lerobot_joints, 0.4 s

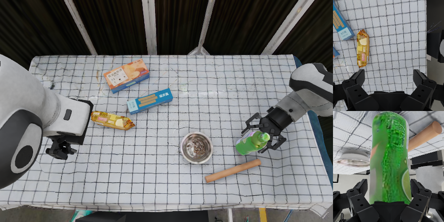R joints -40 43 23 -100 10 81 -21, 419 -307 117, -66 61 -44, -68 -73 0, 76. L joints 0 -41 0 -154 1 114 46, 330 256 317, 1 1 -100, -100 1 -1, 85. Camera 223 2 852, 36 3 -93, 12 -99 1
{"right_j1.pos": -40.3, "right_j2.pos": 42.5, "right_j3.pos": 22.8, "right_j4.pos": -99.5, "right_j5.pos": 10.3, "right_j6.pos": 80.5, "right_j7.pos": -20.7, "right_grip.pos": 89, "left_j1.pos": 0.5, "left_j2.pos": -41.5, "left_j3.pos": 0.5, "left_j4.pos": -154.3, "left_j5.pos": 0.8, "left_j6.pos": 113.7, "left_j7.pos": 46.0, "left_grip.pos": 100}

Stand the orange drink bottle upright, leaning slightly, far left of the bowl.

{"right_j1.pos": -40.4, "right_j2.pos": 42.4, "right_j3.pos": 22.7, "right_j4.pos": -99.4, "right_j5.pos": 10.3, "right_j6.pos": 80.3, "right_j7.pos": -20.7, "right_grip.pos": 100, "left_j1.pos": 0.5, "left_j2.pos": -41.5, "left_j3.pos": 0.5, "left_j4.pos": -154.3, "left_j5.pos": 0.8, "left_j6.pos": 113.7, "left_j7.pos": 46.0, "left_grip.pos": 100}
